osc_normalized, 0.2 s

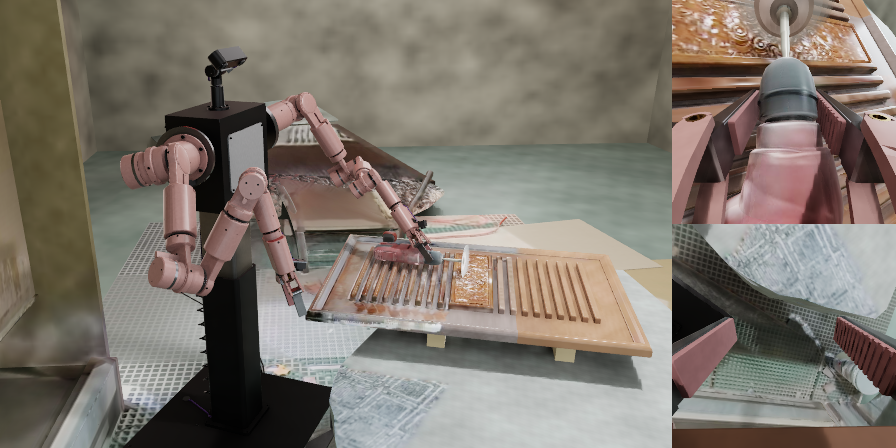R 387 -441 1043, 30 2 -95, 61 -77 18, 81. L 583 177 957, 67 -32 -67, -12 -94 33, 45. Camera 924 -1683 1754, -31 88 -34, 94 34 0

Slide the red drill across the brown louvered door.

[0.000, 0.000, 0.000, 0.000, 0.000, 0.000, -1.00, 0.005, -0.062, -0.002, 0.000, 0.000, 0.000, 1.00]
